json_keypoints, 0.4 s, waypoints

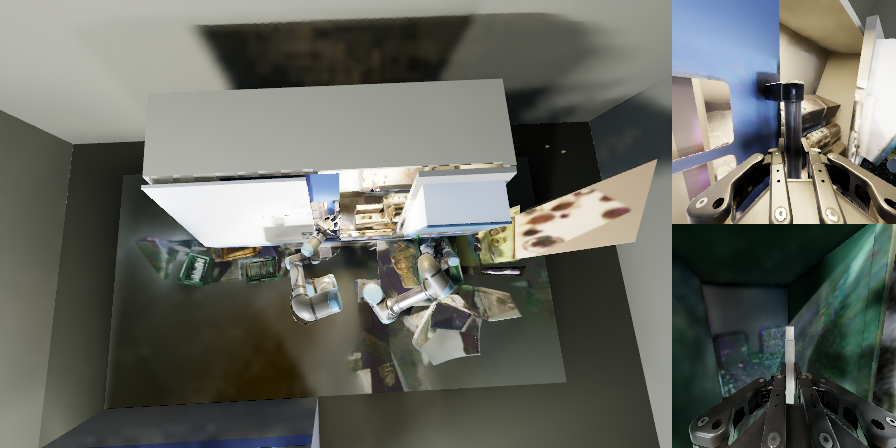R 361 -780 109, 45 3 -89, 89 6 45, 14. L 487 22 553, 76 -59 -27, -55 -80 22, 28. Camera 162 34 2226, 16 0 -99, 2 -100 0
{"right": {"points": [307.1, -783.4, 216.4, 345.6, -781.2, 101.5, 375.7, -779.2, 116.6]}, "left": {"points": [396.3, 93.2, 585.7, 474.2, 2.9, 558.3, 500.3, 41.2, 547.7]}}

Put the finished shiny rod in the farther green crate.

{"right": {"points": [320.2, -783.6, 152.8, 359.5, -780.6, 39.0, 377.8, -779.4, 47.1]}, "left": {"points": [395.5, 91.8, 585.4, 474.2, 2.2, 558.0, 499.9, 40.5, 547.4]}}
